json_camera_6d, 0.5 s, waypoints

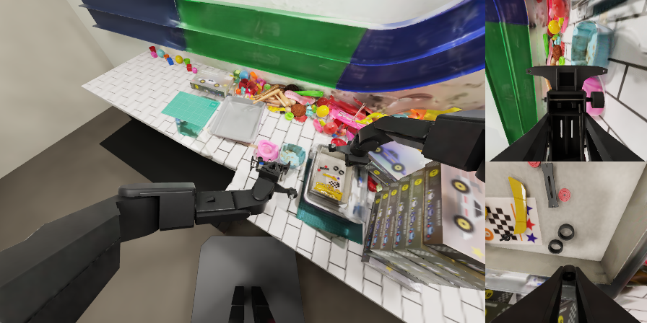R 461 9 667, 14 54 83, 30 -82 49, 14. L 120 24 590, 43 -58 69, -7 74 67, 35. Base. Camera 645, 0 -50 -87
{"right": {"position": [0.461, 0.009, 0.667], "rotation": [-0.943, -0.178, 0.282, 0.300, -0.821, 0.485], "gripper": 0.014}, "left": {"position": [0.120, 0.024, 0.590], "rotation": [0.900, 0.337, -0.276, -0.072, 0.740, 0.669], "gripper": 0.035}, "base": [0.000, 0.000, 0.000]}

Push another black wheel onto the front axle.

{"right": {"position": [0.352, -0.016, 0.608], "rotation": [-0.958, -0.153, 0.242, 0.271, -0.761, 0.589], "gripper": 0.000}, "left": {"position": [0.120, 0.024, 0.590], "rotation": [0.900, 0.336, -0.278, -0.071, 0.741, 0.668], "gripper": 0.000}, "base": [0.000, 0.000, -0.002]}
